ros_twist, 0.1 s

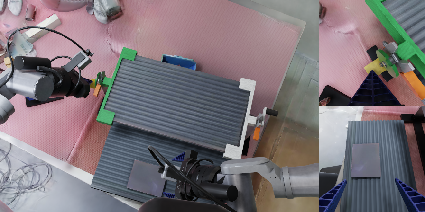R 232 -4 140, 8 60 -79, 99 -13 -1, 103. L 510 303 149, 45 -36 -82, -63 -78 0, 0. Camera 137 17 1105, 31 4 -95, 13 -99 0

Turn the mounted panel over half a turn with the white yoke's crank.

right_twist: {linear: {x: 0.028, y: -0.203, z: 0.123}, angular: {x: -0.04, y: -0.02, z: 0.03}}
right_gripper: {position: 0.103}
left_twist: {linear: {x: 0.000, y: 0.000, z: 0.000}, angular: {x: 0.00, y: 0.00, z: 0.00}}
left_gripper: {position: 0.000}
